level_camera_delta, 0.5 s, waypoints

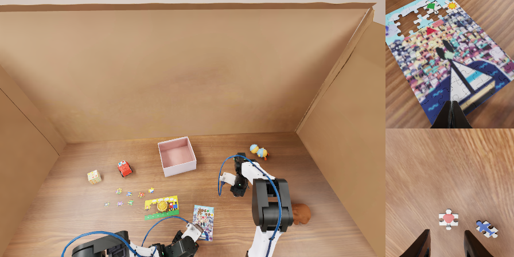R 218 873 391, 0 100 -2, 48 2 88, 30. L -2 893 198, 48 69 54, 74 1 -67, 2. Camera 909, -1 72 70, 100 1 0

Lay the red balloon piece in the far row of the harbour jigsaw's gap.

R501511500500500500501 L499502499499500502501
